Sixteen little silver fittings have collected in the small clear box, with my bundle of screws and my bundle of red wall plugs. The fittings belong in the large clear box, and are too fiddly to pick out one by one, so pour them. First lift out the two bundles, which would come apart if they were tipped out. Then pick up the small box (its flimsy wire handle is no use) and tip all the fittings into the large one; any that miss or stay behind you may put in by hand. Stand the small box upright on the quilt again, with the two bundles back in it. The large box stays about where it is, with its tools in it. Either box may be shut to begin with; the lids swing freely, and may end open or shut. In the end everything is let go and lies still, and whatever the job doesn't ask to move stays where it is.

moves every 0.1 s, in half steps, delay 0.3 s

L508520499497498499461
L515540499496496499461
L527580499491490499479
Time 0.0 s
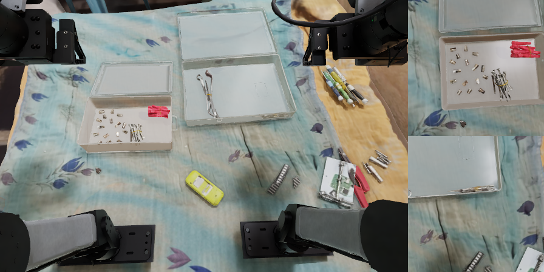C562 R557573329499590543600500502099 L431572326500589546600499504098

L538598499492486501500
L547620500492480501500
L547630506494476502500
L545634512496472501500
L542630517498470501500
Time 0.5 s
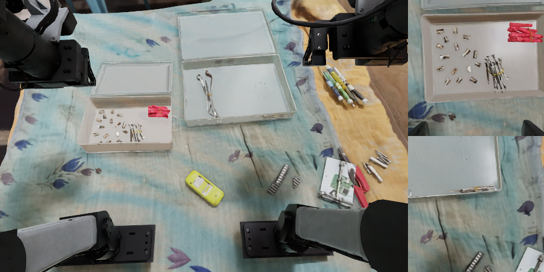C562 R557573329499590543600500502099 L438590323500594535600498506060

L535610521501472502500
L532598525503474501500
L523574523503478501500
L516554520504480501500
L506526517504486501500
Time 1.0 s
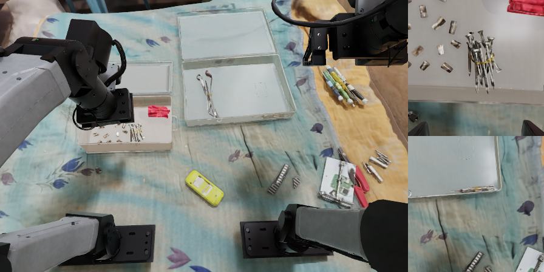C562 R557573329499590543600500502099 L449618321496597525599500517060

L500510511504490501500
L498504505503494501500
L496504499
L497504497
L496504495
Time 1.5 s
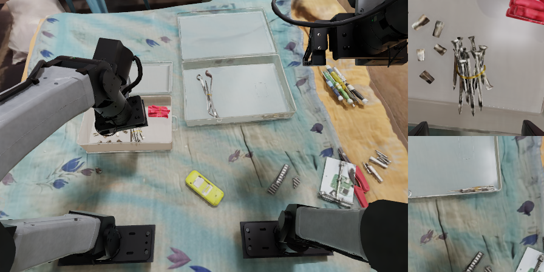C562 R557573329499590543600500502099 L451625324495596526597498524060

L496504495
L498504494
L498504494
L501502496
hold
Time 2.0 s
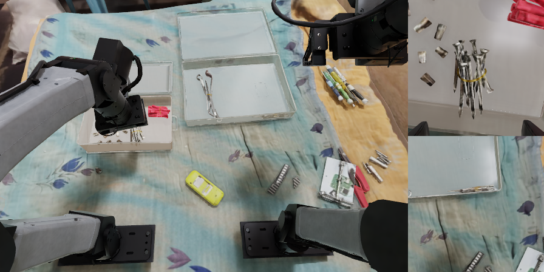C562 R557573329499590543600500502099 L451625324494596527597499525060

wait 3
L497518503498496501500
L495536508498492501500
L494566519498490501500
L492582531502490499500
L493582539508492499500
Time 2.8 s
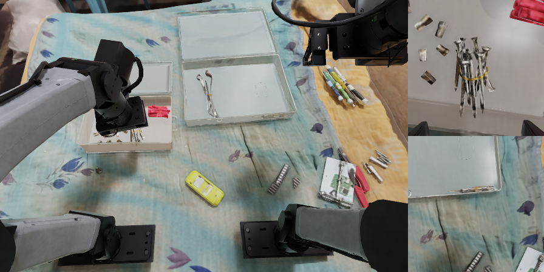C562 R557573329499590543600500502099 L451627324493597524596500526060

L493572545512496498500
L494550547515496499500
L492536543514496497500
L496520529510498498500
L494510519508498497500
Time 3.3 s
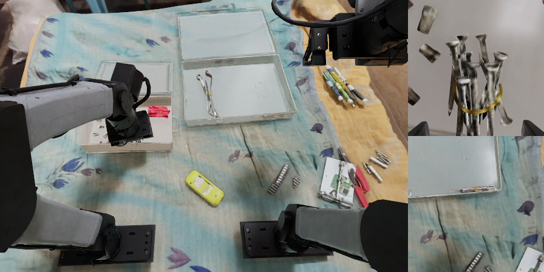C562 R557573329499590543600500502099 L450644326492597521596502529060

L495504510
L496504506
L496502506
L495502504
L497502503
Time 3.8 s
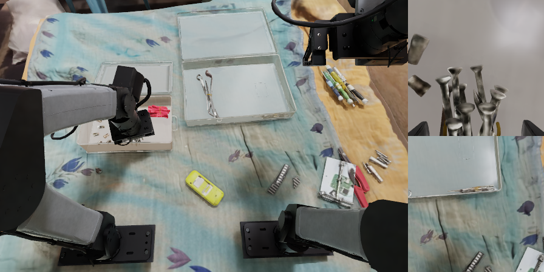C562 R557573329499590543600500502099 L450647329492597525595500530060

hold
hold
hold
hold
hold
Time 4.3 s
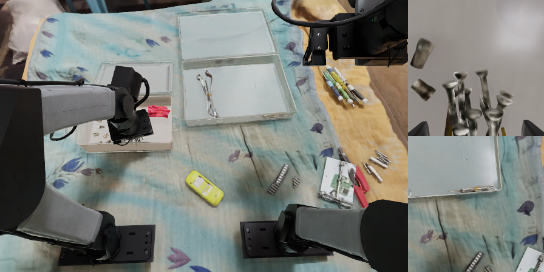C562 R557573329499590543600500502099 L449647330492596525595500531060

hold
R482510504501492497460 L500500500500502500473
R464522507501482496460 L500500500500500500473
R436540512502468493475 L500500500500500500486
R418546515503458490500 L500500500501500502489
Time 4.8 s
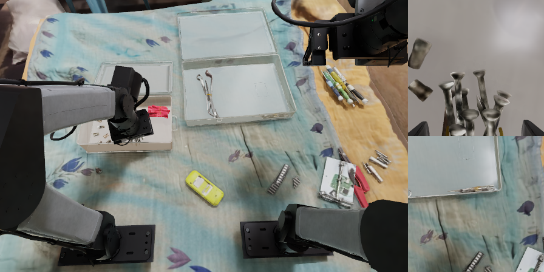C562 R557573329499590543600500503081 L449647330493596525595499530047

R397554520506448487500 L500480500501500502489
R384560527509440484500 L501462502501500502489
R376566532511436483500 L501422502
R375568537513434483500 L502384506
R373572544513434483500 L483362506
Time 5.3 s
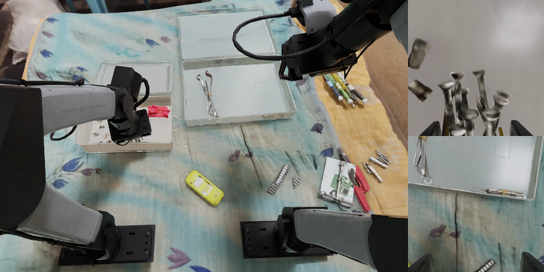C562 R538585331490592539594496533056 L449647329493597525595499530045

R372578546511432483500 L463362498
R369580545511430483500 L415404482
R367578544511430483500 L381442471492502503490
R366578540511428483500 L356470467492504503490
R365578538509428484500 L355476476496510501490
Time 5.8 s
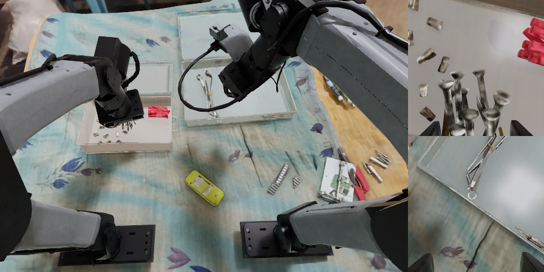C562 R511601335481592534569488571056 L444626332492596528595498532045

R370568540510430488500 L357472488503514501490
R371556542514432491500 L357474498505518502490
R391544535512440493500 L371492502505518502490
R407538525509448495500 L382508504505520502490
R427528516505458496500 L423534511505518502490
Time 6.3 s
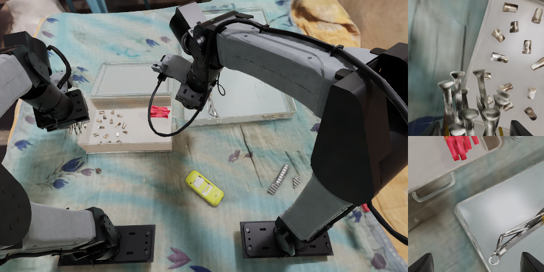C562 R486619341478594526529481594056 L410624325490597522592501539045

R438524512502464495500 L452550521508516504490
R459516504501476497500 L480558526510514505490
R476510498499484498500 L494564524511510502490
R491506493497492499500 L497554522510508503490
R494506494497494499500 L492536526511504502490
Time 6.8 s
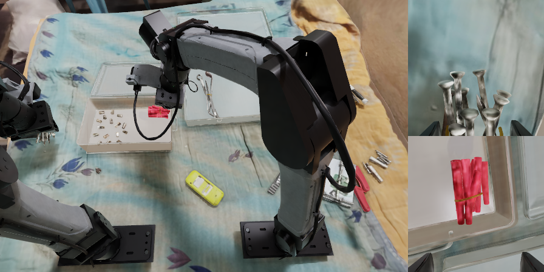C562 R471625346475594524504476597056 L394634323491598520594501534045

R494506494 L491512527512504504490
R494504494 L492500524510502505490
R494504494 L496494518508502504490
R496504495 L498494513506502500490
R501506496 L502496510
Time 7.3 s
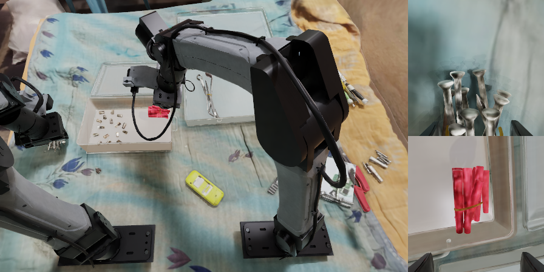C562 R471626346474594524501476597056 L394643324491597522595501532045

R503504497 L502496510
L501496508
L500496506
L500496506
L499498504
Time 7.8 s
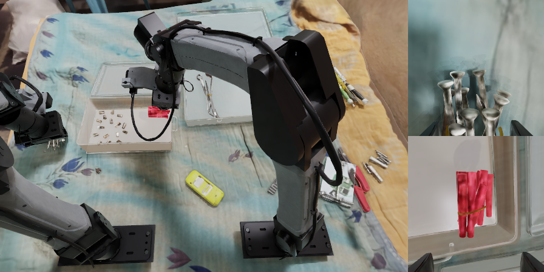C562 R470626345474594522500477597056 L394643325491597524595501531045

L499498503
L499498503
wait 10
R492518503 L499498503501500502524
R488536507 L499498503501500502524
R477568513 L498498501501500502517
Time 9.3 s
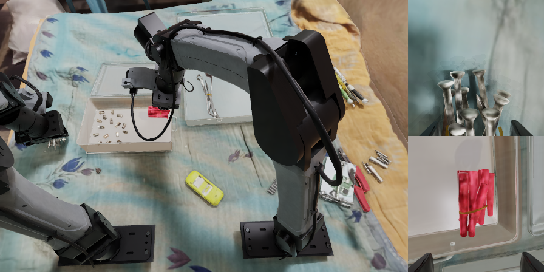C562 R470626345474594522500477597056 L394643325492597525595500531045

R469590515500502500500
R469598515 L501482496
R473594514 L502466493
R479572514 L504432488
R483552512 L507404483
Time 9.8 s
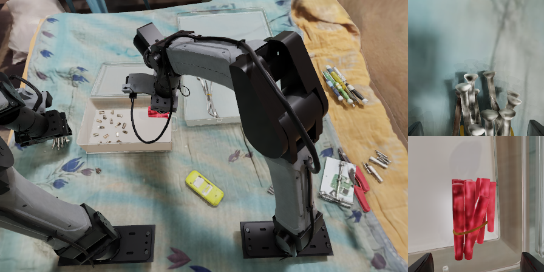C562 R467638348475595521499478598056 L394643325491596525595500531067

R488530507 L508392480
R492516503 L512400474
R495510498 L516430469492498495500
R499510496 L519452463489498493500
R500510494 L516474467489498493500
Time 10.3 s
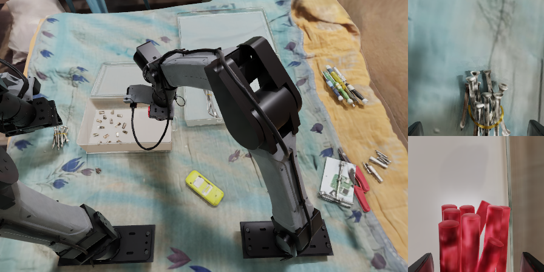C562 R464647350474594521500478598056 L393626327488595529595502531067

R500510494 L511486473492498496500
R502510493 L507490478
R504510494 L505490483
R506506498 L503490484
R504504501 L502488487
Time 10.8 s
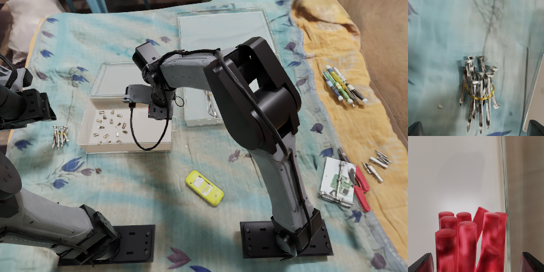C562 R463647350474594522500477597056 L395621324491596525595500531067

L500490487
L499496492
L498500494
hold
hold
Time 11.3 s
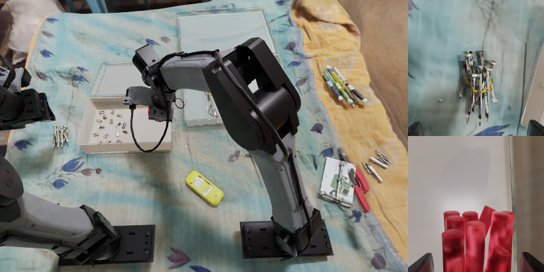C562 R463648349475594522501477597056 L395620323491596525595501531067

hold
R500500500499500498477 L500502500500500500461
R500500500499500498477 L500502500500500500461
R500500500500500500487 L501502502500500500479
R500500500500500500494
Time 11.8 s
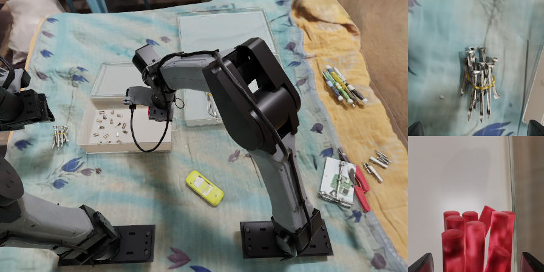C562 R464648349475594522501477597046 L395620322491597525595501531049

R500500500500500500494
R500500500499500498494
hold
R500500500500500500504
R501478496
R500458494500500500490
R498412488500500500504 L518502504504502499500
R495368485 L537502508506504500500
R510330480504508505500 L573502514511506502500
R530308472505518509500 L603500520518508504500
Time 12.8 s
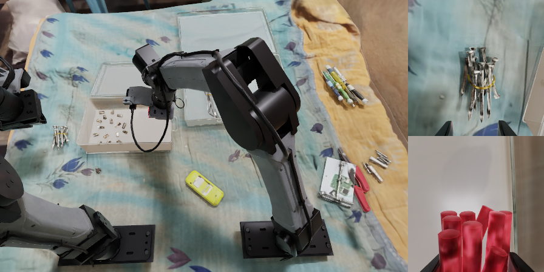C562 R465648349477595520500479598040 L395620322491596525595501531029

R587340458502542512500 L629498528524508506500
R630384453498562513500 L639496531528506507500
R666436447494578513500 L643498536531504508500
R678462457494588513500 L641498538532502507500
R672468464499590515500 L638498540532498507500
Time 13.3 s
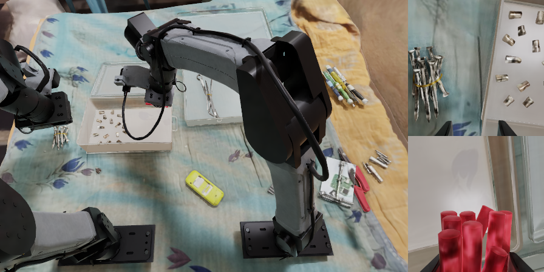C562 R472622342476594523514480597040 L417620325491594534598501520029

R664462466502590518500 L635498543534496507500
R661460468507590519500 L633496544534494507500
R661460468507590519500 L633494544536492506500
R664468460504588518500 L623502547536490506500
R667474455501588515500 L614512550534490505500
